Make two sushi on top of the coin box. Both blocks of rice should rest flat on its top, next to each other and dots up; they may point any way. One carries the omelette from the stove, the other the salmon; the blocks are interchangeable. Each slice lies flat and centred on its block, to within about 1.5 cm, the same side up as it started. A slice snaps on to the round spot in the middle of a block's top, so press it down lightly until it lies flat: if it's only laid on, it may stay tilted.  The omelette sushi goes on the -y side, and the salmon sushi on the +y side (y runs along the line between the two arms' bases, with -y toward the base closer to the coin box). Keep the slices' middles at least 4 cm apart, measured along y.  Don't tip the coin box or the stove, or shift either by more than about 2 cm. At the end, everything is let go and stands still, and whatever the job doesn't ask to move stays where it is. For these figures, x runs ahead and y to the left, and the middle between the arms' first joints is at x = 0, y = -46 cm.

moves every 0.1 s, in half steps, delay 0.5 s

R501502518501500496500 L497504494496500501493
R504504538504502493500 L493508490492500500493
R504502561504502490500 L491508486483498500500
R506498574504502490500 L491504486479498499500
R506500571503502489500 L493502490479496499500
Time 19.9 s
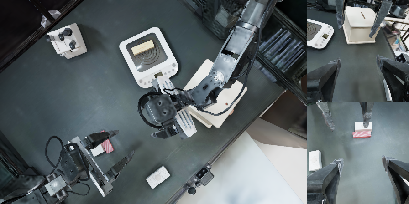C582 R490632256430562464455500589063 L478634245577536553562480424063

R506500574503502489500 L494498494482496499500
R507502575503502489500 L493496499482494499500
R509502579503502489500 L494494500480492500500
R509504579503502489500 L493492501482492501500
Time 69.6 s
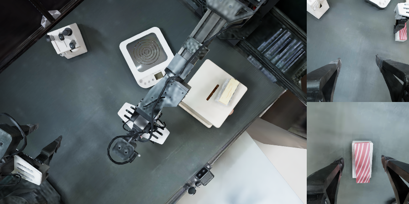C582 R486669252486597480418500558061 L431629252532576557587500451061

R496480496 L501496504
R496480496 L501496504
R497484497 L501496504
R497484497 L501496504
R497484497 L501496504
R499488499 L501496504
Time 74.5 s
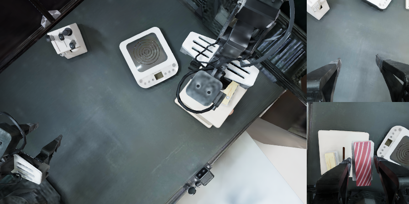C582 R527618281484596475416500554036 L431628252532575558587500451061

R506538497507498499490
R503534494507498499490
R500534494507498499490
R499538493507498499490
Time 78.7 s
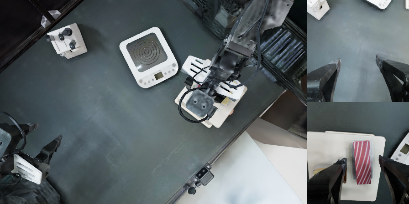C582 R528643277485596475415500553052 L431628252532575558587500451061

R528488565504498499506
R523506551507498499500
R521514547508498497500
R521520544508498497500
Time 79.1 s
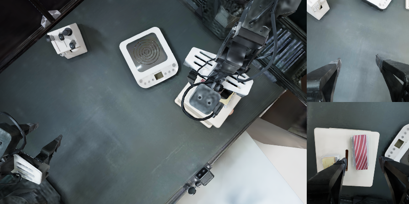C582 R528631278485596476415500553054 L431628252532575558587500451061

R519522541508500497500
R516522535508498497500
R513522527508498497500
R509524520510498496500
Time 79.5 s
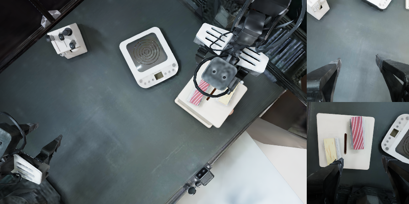C582 R533624288484595474415500553062 L431628252532575558587500451061

R507524516510498496500
R507524516510498496500
R507524516508498497500
R507524516508498497500
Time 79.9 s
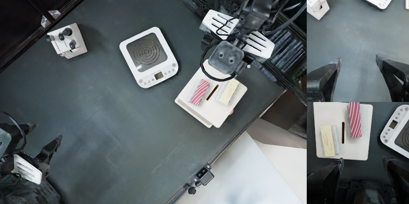C582 R536623295484595474415500553062 L431628252532575558587500451061

R507524516508498497500
R506524511510498496500
R503524506510498496500
R500522503511498497500
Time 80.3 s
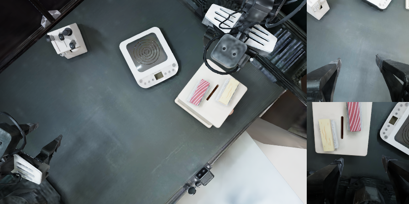C582 R537623297484595474415500553062 L431628252532575558587500451061

R500522500511498497500
R501522499510498496500
R501522499508498497500
R501520499508498497500
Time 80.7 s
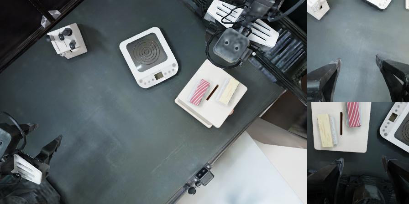C582 R538623299484595474415500553062 L431628252532575558587500451061

R501522499508498497500
R501522499508498497500
R500522497508498497500
R500522497508498497500
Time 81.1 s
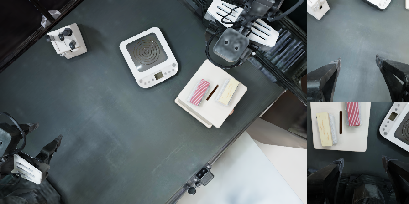C582 R538624300484595474415500553062 L431628252532575558587500451061

R500522497508498497500
R501524499510498496500
R501524499510498496500
R501522499508498497500
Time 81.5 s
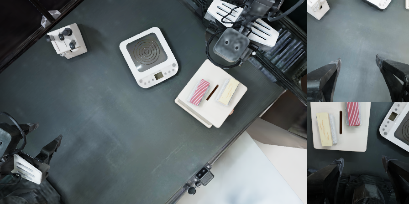C582 R538624300484595474415500553062 L431628252532575558587500451061

R499522499508498497500
R501524499510498496500
R501524499510498496500
R501522499508498497500
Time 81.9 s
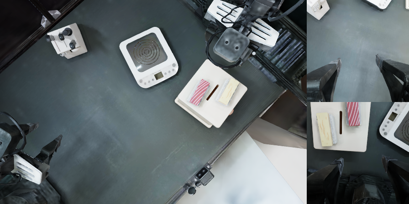C582 R538624300484595474415500553062 L431628252532575558587500451061

R501522499508498497500
R501522499508498497500
R501524499510498496500
R501524499510498496500
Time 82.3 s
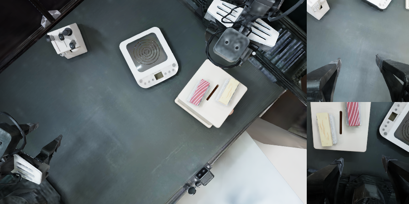C582 R538624300484595474415500553062 L431628252532575558587500451061

R501522499508498497500
R499522499508498497500
R501524499510498496500
R501524499510498496500
done
